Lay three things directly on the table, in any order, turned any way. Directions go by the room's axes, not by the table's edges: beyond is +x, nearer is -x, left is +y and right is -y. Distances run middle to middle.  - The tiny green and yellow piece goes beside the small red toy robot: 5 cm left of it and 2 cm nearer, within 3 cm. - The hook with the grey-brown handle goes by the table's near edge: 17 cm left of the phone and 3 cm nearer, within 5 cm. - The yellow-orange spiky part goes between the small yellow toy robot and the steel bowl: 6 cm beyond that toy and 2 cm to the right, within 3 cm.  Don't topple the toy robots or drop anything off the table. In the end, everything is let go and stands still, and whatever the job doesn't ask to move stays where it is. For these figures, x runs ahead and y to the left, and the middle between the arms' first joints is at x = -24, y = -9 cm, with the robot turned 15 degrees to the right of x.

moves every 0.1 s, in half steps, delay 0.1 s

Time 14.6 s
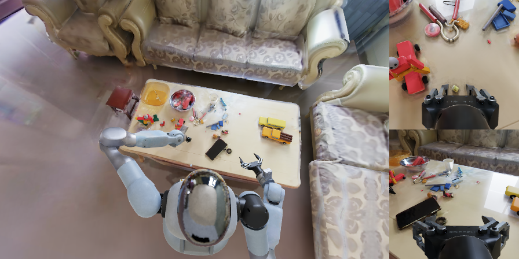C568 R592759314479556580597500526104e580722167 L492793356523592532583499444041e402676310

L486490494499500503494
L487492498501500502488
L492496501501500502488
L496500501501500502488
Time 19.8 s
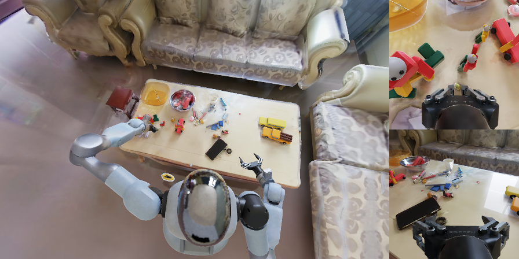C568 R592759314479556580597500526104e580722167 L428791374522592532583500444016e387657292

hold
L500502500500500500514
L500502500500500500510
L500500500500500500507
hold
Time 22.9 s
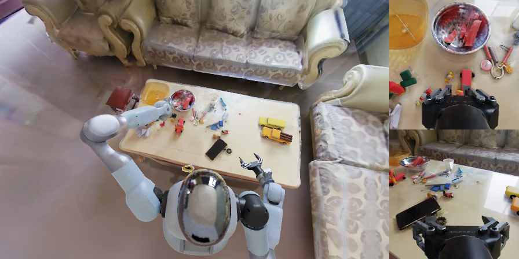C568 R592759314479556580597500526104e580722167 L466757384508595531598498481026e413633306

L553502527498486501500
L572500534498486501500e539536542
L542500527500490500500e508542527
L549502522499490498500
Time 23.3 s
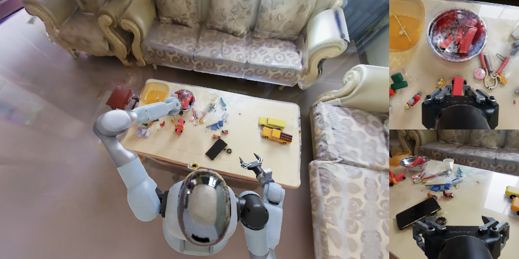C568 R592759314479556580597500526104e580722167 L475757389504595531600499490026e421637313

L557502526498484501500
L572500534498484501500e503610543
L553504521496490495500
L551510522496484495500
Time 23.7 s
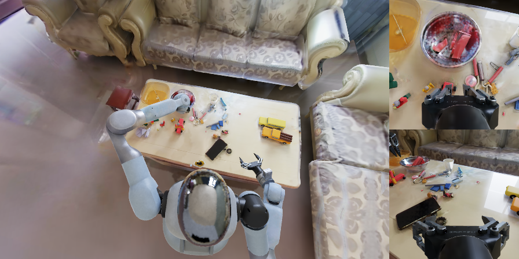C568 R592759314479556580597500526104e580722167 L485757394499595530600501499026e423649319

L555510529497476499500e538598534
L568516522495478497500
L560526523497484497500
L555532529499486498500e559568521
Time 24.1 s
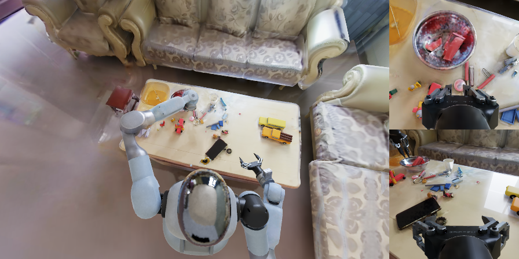C568 R592759314479556580597500526104e580722167 L496760399496596528599500514026e431666326

L547536523497490499500e554574517
L542550514497494497500
L526554515
L520552510e530564501
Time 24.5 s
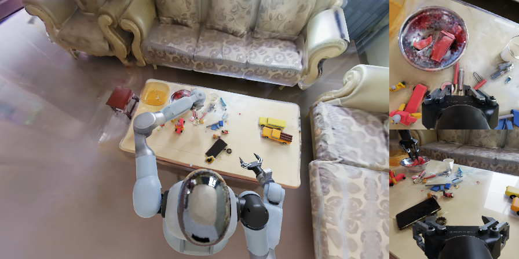C568 R592759314479556580597500526104e580722167 L505766403495596527598499519026e440676329

L513544508e522566497
L515530500
L506522500
L501520504
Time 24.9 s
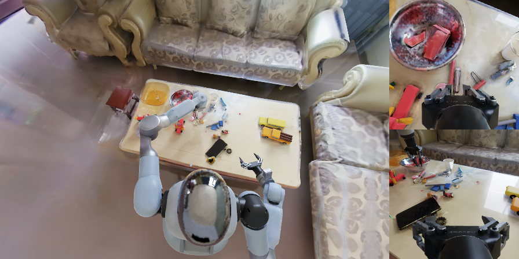C568 R592759314479556580597500526104e580722167 L508775405495596527598500520026e445686328

L502524499e507532496
L501522497e505532494
L505520494
L504514499
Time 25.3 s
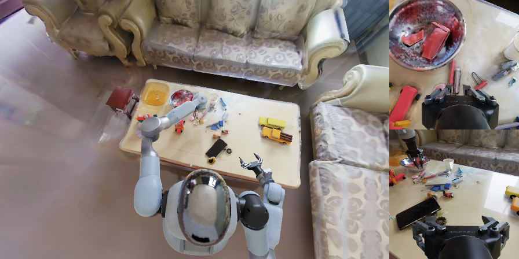C568 R592759314479556580597500526104e580722167 L508779405495596527598500520026e445690328

L503512501
L503514501
L500512500
L499508498
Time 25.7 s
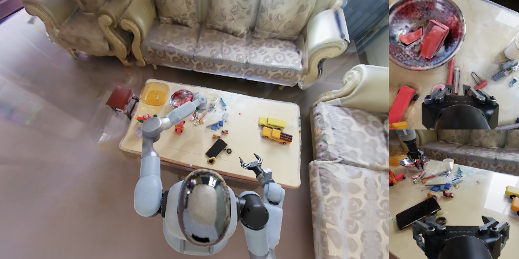C568 R592759314479556580597500526104e580722167 L509781405495596527598499520026e446691328

L500504500
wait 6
L499506503500502500500
L499510504500504500500
L499512504498506501500
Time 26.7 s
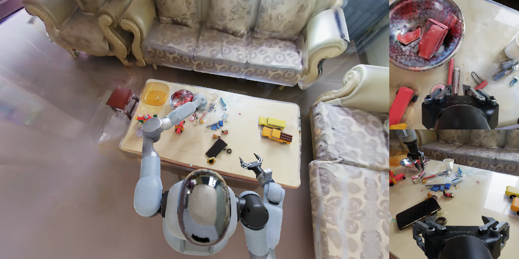C568 R592759314479556580597500526104e580722167 L509782406496596527598499518026e447692328

L499510504
L499510504500504500500
L499508503
L499508503
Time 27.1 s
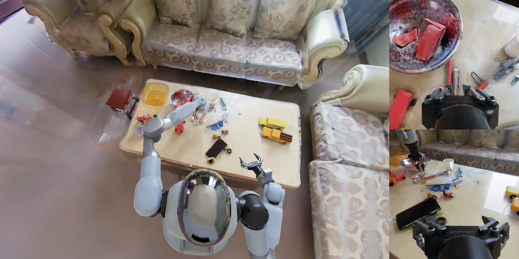C568 R592759314479556580597500526104e580722167 L509784406497596526599499515026e448692328

L499510504500502500500
L499512504
L497512503
L499512504500502500500
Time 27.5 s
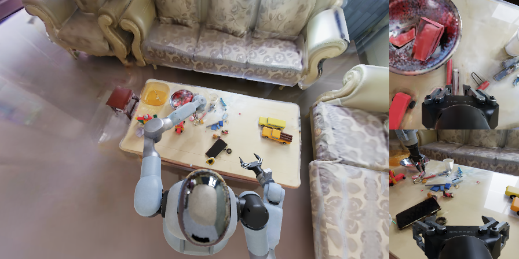C568 R592759314479556580597500526104e580722167 L509786407497596526599499514026e448693328

L499508503
L499508503
L499508503
L499512503
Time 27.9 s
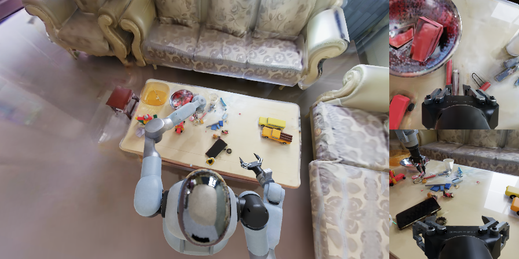C568 R592759314479556580597500526104e580722167 L509788408497596527599499513026e449694327

L499512503
L499510503
L499510503
L499510503
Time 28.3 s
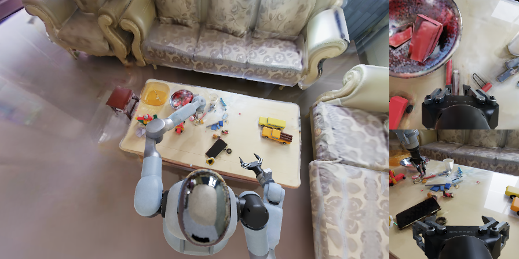C568 R592759314479556580597500526104e580722167 L509790408497596526599499513026e450695327

L499512503
L499506503
hold
hold
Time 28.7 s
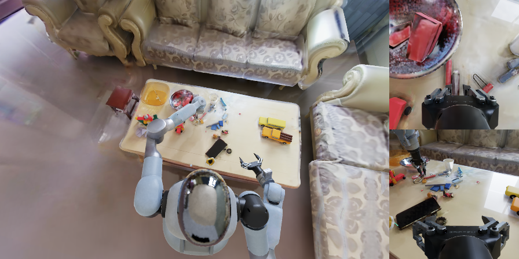C568 R592759314479556580597500526104e580722167 L509792409497596526599499513026e451695327

hold
L500500500500500500474
L500500500500500500474
L500500500500500500484
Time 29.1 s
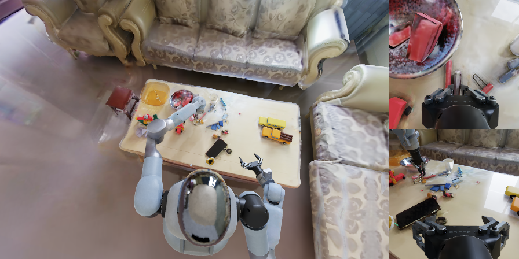C568 R592759314479556580597500526104e580722167 L509792409497596526599499513017e451695327

L500500500500500500484
L500500500500500500484
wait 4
L500480500
L500462500
L500440481
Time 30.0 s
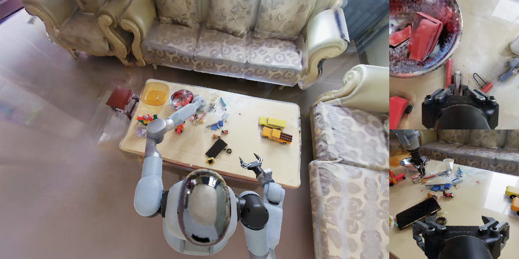C568 R592759314479556580597500526104e580722167 L509790408497597526599500512017e450695327

L497430459
L502448441502498499490
L505470431502496499490
L506482425e451514486
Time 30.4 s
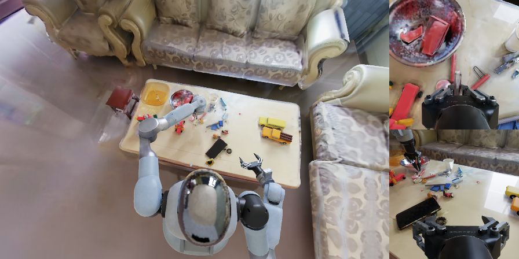C568 R592759314479556580597500526104e580722167 L507780402496596527599500515017e442691327

L504488453499500498490e469514489
L505496450499496496490
L497496438499494498490
L499498423499496498490
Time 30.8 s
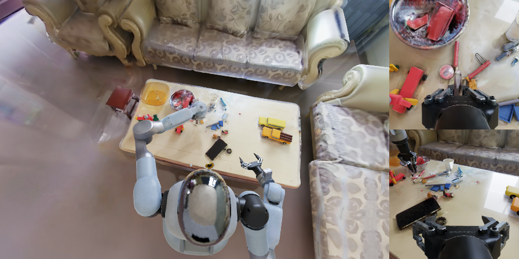C568 R592759314479556580597500526104e580722167 L508778390495596527598500517017e435692325

L503498449
L501498449500498500490
L495498437
L497500423500496500490e475490493
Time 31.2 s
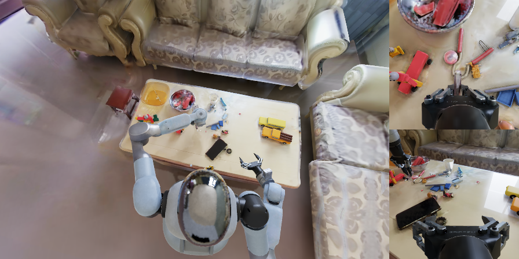C568 R592759314479556580597500526104e580722167 L507778377495596527598500520017e429693323

L499502450e485482499
L498496453
L494494443500496500490
L495498426500496500490
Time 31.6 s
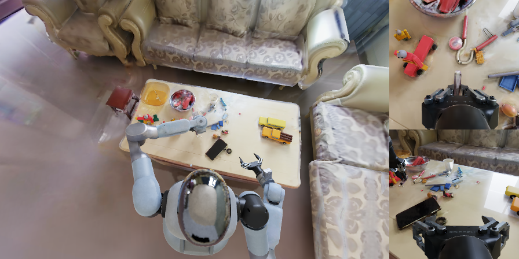C568 R592759314479556580597500526104e580722167 L507778365494596526597500523017e426692322

L497500451
L496502449498498501490e492482501
L493500439500494500490e492478502
L496496428
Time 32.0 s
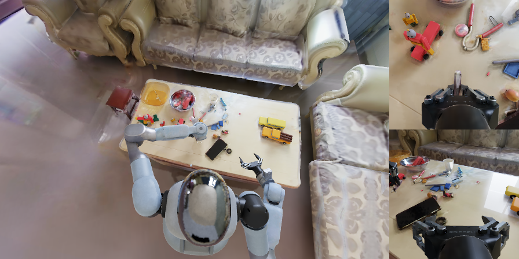C568 R592759314479556580597500526104e580722167 L506778353493596526597500526017e424691322

L498498453
L498500453500496500490
L493504439500492500490e501484504
L494508422498494501490e504480507
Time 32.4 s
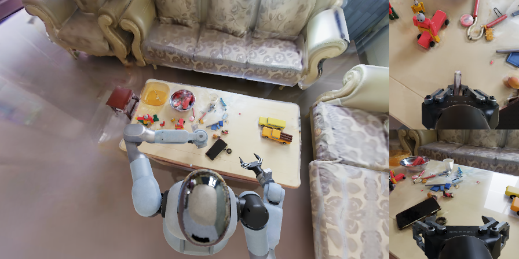C568 R592759314479556580597500526104e580722167 L506778344493596527596499528017e423690321

L496502453
L498508454
L496516447500498500490
L497520438e513496507
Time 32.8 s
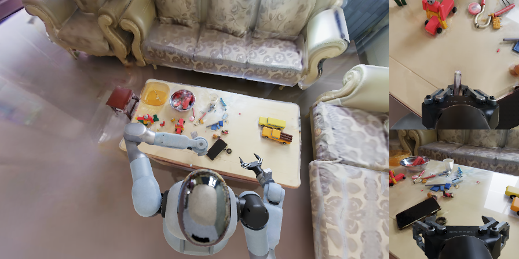C568 R592759314479556580597500526104e580722167 L505780331492596526595499532017e424688322

L499514456e513488508
L499516477
L500522485
L500526485
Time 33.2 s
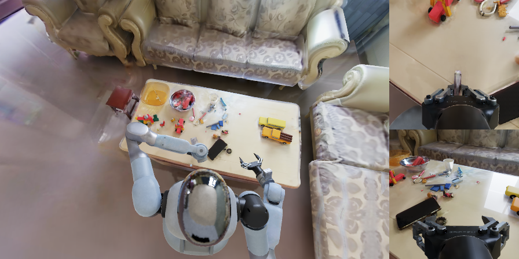C568 R592759314479556580597500526104e580722167 L505784324492596526595500532017e426688323

L500522487
L499514492
L499512496
L500512500e508494504
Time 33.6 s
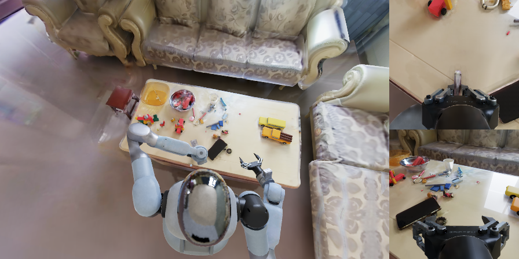C568 R592759314479556580597500526104e580722167 L504787322492596525595500531017e427690323

L500512500e508494504
L499510503
L501510502
L500510500
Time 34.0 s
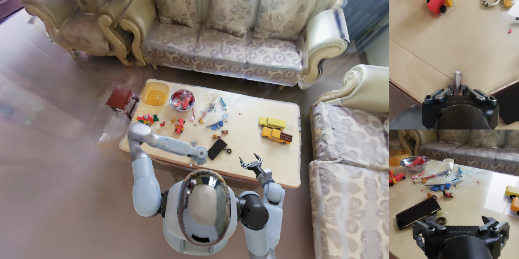C568 R592759314479556580597500526104e580722167 L504790322492596525595500531017e427690323

L500506500
hold
hold
hold
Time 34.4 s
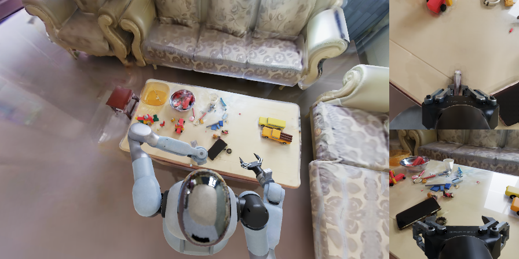C568 R592759314479556580597500526104e580722167 L504791322492596525595500531017e428691323

hold
L500500500502498499525
L500500500500498500525
L501500496500500500521
L499500498500500500506
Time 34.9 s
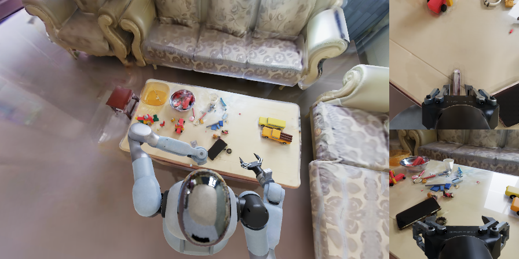C568 R592759314479556580597500526104e580722167 L504791322492596526595500532037e428691323

hold
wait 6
L501478502
L501454504
L513440540
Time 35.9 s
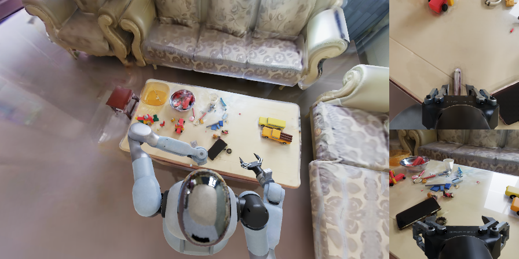C568 R592759314479556580597500526104e580722167 L504790321491596525595500532040e428690323

L520440569
L521456586501496497500
L520474584
L517484579499494498500
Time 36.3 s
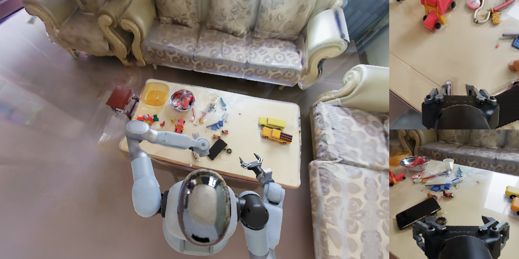C568 R592759314479556580597500526104e580722167 L507780333492597524595500532040e428684324

L520488577
L521492579499496498500
L520494577e518520503
L520494577499496498500e520524502
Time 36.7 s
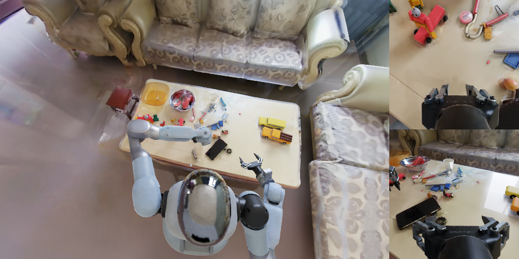C568 R592759314479556580597500526104e580722167 L510778345492597522594500534040e430684325

L520500571
L519500574497496499500
L520500576
L520498576497494499500e533526504
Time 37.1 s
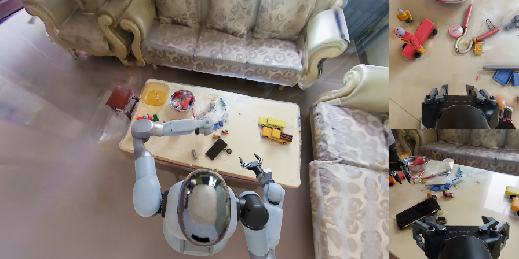C568 R592759314479556580597500526104e580722167 L514778362492597521594500535040e435687326

L519498574497494499500e534532502
L519504567497494497500
L515506560
L511504553
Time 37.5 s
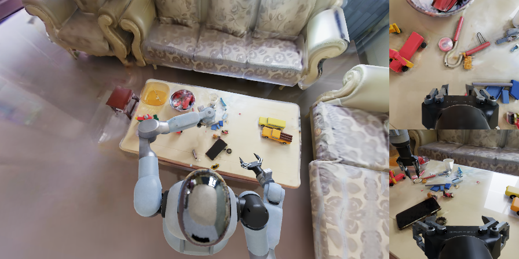C568 R592759314479556580597500526104e580722167 L518778375492598519593500538040e442691327

L509502541e527518500
L507500529e518522498
L508506518
L508508518
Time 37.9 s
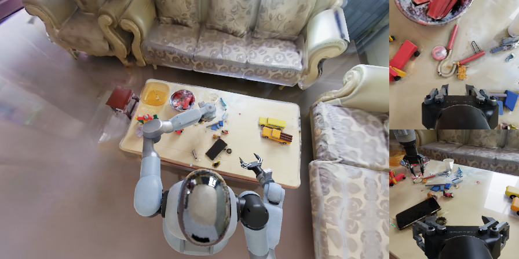C568 R592759314479556580597500526104e580722167 L519779382492598519592500538040e447694327

L505506517
L505506515
L504506513
L504504513
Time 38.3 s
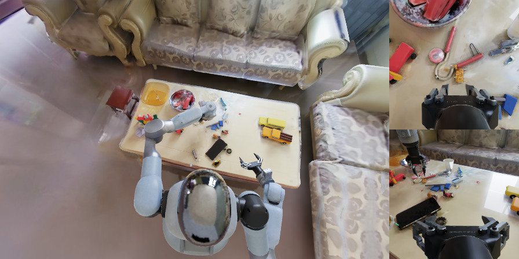C568 R592759314479556580597500526104e580722167 L520781386492598519592500538040e449695327

L502504514e510514497
L504504511e510516497
L506504505
L503500503
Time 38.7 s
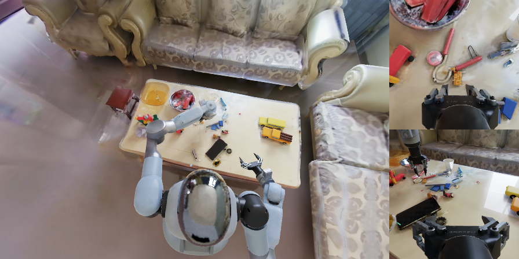C568 R592759314479556580597500526104e580722167 L521782388492598519592500538040e451696327

hold
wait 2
L499516504500504500500
L496528508500508500500
L493530504
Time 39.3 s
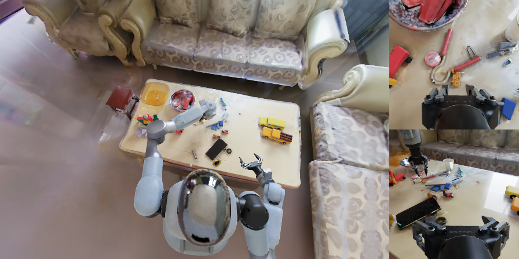C568 R592759314479556580597500526104e580722167 L521782389493598519593499537040e451697327

L495524504
L497522505
L499520503
L496516501
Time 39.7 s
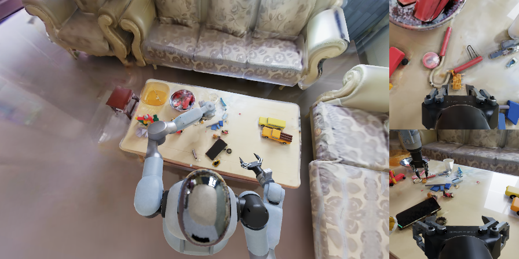C568 R592759314479556580597500526104e580722167 L520787390493598519594499535040e452699326

L498510501
L499510503
L501512502
L498514501e503516495
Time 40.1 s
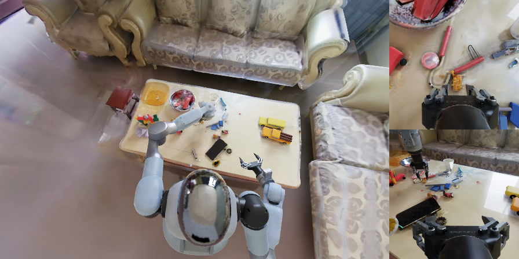C568 R592759314479556580597500526104e580722167 L520790390493598519594500535040e453700326

L498514501e503516495
L501508497
hold
hold
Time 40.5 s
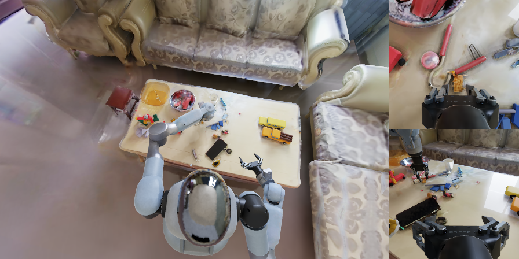C568 R592759314479556580597500526104e580722167 L519792390493598519594500535040e453702325

hold
L501500502500500500492
L501500502500500500492
L500500500500500500484
L500500500499500498484
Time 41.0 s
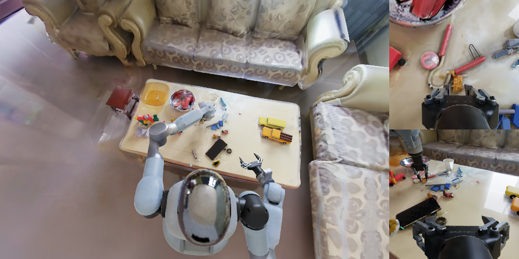C568 R592759314479556580597500526104e580722167 L520792390493598519594500535032e453702325

L500500500499500498484
L498500501500500500484
L497502499500500500492
L499502498500500500492
